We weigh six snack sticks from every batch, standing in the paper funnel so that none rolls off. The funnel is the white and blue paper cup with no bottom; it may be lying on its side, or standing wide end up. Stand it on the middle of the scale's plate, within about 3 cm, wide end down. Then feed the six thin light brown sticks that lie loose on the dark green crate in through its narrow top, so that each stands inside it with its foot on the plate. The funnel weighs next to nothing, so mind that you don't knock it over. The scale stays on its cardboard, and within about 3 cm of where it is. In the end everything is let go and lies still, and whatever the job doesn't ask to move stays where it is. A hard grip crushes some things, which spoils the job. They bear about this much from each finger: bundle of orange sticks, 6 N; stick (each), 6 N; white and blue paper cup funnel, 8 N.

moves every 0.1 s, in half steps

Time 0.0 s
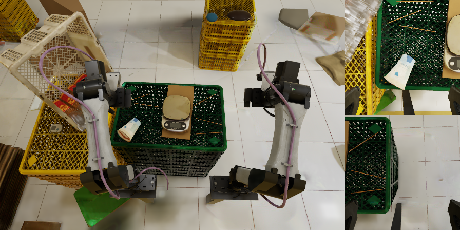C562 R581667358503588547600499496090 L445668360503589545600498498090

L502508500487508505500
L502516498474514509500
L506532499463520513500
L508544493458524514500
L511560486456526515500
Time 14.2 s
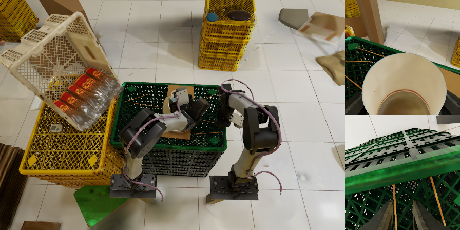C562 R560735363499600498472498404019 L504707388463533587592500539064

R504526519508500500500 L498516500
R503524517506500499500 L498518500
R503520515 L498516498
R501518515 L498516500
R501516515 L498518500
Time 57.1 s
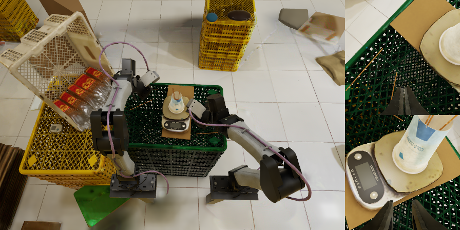C562 R521709364449571549548476584018 L472701394542579544564508424001

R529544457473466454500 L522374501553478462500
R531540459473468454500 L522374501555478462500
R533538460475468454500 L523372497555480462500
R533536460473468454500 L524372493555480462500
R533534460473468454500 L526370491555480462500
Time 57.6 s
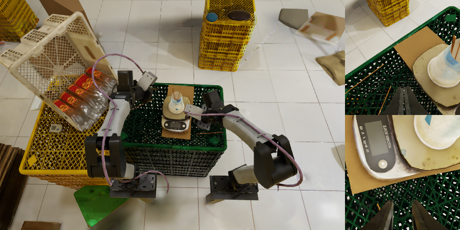C562 R526717360464588530528479594018 L476690388549559564577507436001

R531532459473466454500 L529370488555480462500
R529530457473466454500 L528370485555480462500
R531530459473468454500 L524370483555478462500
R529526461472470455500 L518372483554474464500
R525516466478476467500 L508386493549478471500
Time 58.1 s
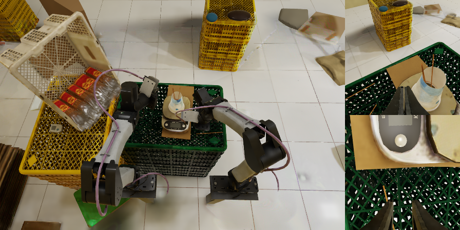C562 R528724357484598514507487599018 L483681381552536577583501444001

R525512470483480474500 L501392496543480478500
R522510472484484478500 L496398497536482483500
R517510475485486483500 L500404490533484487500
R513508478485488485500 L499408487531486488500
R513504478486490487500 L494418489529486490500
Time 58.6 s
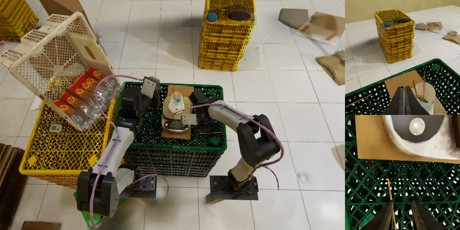C562 R530728355494599509500491600018 L486674378550525583586498448001

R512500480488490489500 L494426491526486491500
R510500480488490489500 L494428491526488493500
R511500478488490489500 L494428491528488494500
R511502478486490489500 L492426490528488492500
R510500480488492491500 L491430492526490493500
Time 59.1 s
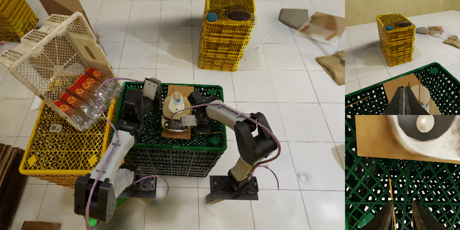C562 R531730355498600507497493600018 L487672376549522584587497450001

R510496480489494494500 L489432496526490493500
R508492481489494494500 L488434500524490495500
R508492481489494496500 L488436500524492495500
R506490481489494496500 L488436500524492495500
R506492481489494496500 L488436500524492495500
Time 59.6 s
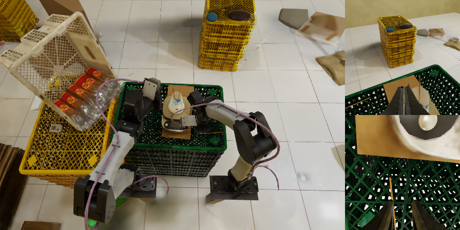C562 R531730355499600506496494600018 L487670376548519586587498452001

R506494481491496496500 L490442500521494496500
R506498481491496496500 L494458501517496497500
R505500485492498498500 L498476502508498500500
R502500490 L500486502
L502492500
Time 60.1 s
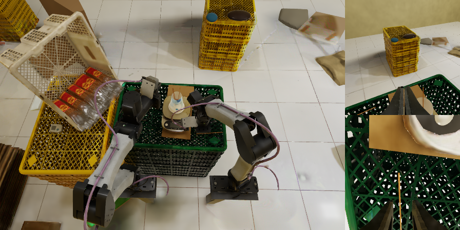C562 R532729352501600502493498600018 L486664376546512588589500454001

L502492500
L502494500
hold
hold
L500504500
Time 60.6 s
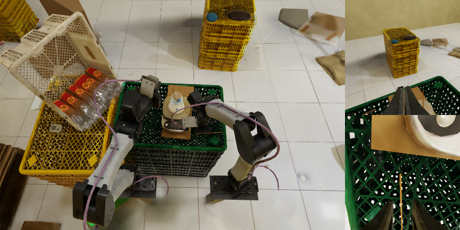C562 R532729352501600502493499600018 L486663376546511588589500454001

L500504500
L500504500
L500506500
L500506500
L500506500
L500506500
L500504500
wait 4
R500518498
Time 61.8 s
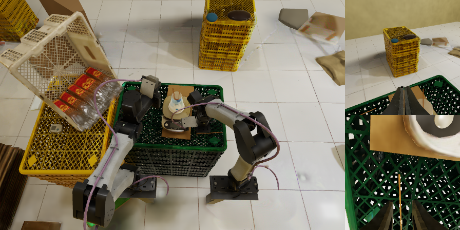C562 R532729352500600502493498600018 L486663376546512588589500454001

R501532494
R502544490
R506548483
R505544487
R502536490
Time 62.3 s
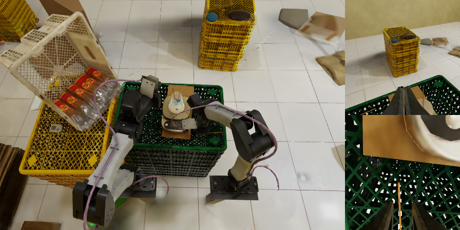C562 R532735352500600503493497600018 L486663376546512588589500454001

R502532492
R504530489
R504530489
R505530487
R505526487
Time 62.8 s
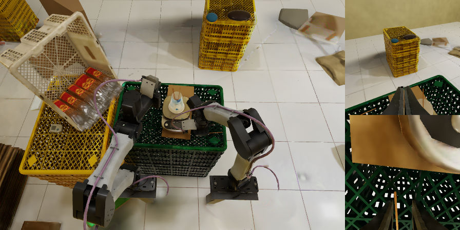C562 R531738353499600504493496600018 L486663376546512588589500454001

R505520485
R505516485
R506514483
R508514483
R508514481495498497500
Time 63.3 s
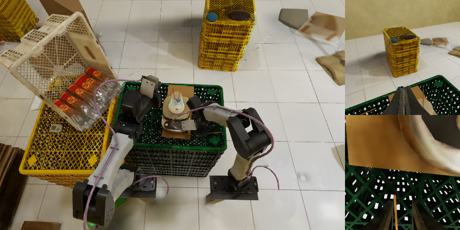C562 R532740353499600504493496600018 L486663376546512588589500454001

R505512485
R502506490
R502506490
R502506492
R502506490
R502506490
R502506490
R502506490
R502506490
R502506492
R502506492
R502504490
R502502490
R502502490498498498487
R502502490498498498487
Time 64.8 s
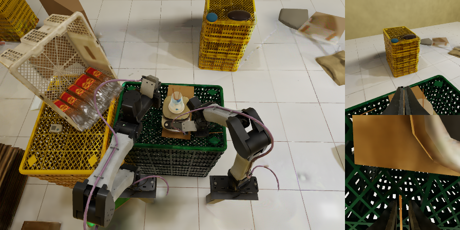C562 R532740352500600502493498600007 L486663376546512588589500454001

R503502495498500498494
hold
hold
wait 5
R502470500 L500504502492504507518
R502440502 L497508504485508515518
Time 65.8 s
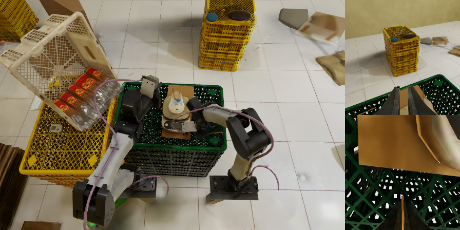C562 R532740351501600501493499600002 L486664376546514588588501453013

R502438502 L498506502487508516510
R496412511508506510500 L496514501484510519500
R495400515514510519500 L496528501479512520500
R494402511512512521500 L495530505477510520500
R490404516514516530500 L492538507477512522500
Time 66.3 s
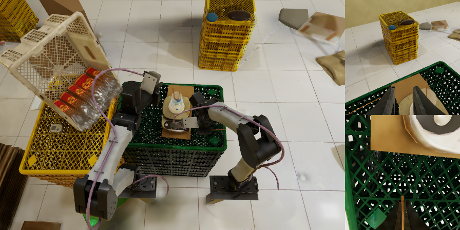C562 R532729352497600506496494600002 L485665378547526584586505450018

R487412516515520536500 L490546508474514525500
R485412515518522542500 L483556513470516528500
R481410514521524547500 L483562515469518530500
R478414516521524547500 L481568514469518530500
R478418518520524549500 L481574512470520528500
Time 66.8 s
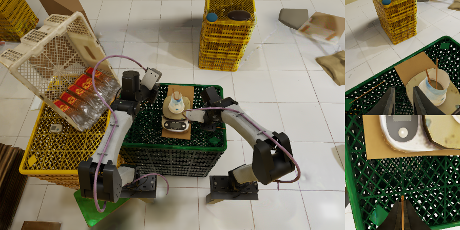C562 R532716354478596518513485598002 L482674383546547575582511443018

R476416526522524550500 L480578516468520528500
R476414528524524550500 L478578518470520528500
R473410529524524550500 L478578518470520528500
R473408531526524550500 L474578517470518526500
R473406533526524550500 L472578519470518526500
